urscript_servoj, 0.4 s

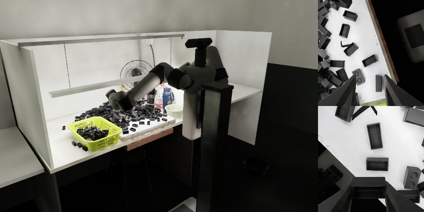R joints -57 9 -66 -62 52 67 -17, 468 -19 77, -4 16 -99, 74 -66 -14, 41. L joints -16 63 -20 -111 1 -6 -73, 438 180 152, -1 -58 -82, -94 28 -19, 37. Camera -848 990 753, 72 -60 -34, -64 -77 0
servoj([-0.9867, 0.1562, -1.1540, -1.0817, 0.9140, 1.1731, -0.2896]) # right
rq_move(138) # right
servoj([-0.2773, 1.0914, -0.3425, -1.9398, 0.0228, -0.1070, -1.2780]) # left
rq_move(151) # left

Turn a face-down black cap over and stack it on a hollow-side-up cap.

servoj([-0.9865, 0.0359, -1.1852, -0.9656, 0.8155, 1.2133, -0.2518]) # right
rq_move(154) # right
servoj([-0.2782, 1.0935, -0.3428, -1.9398, 0.0228, -0.1065, -1.2780]) # left
rq_move(148) # left
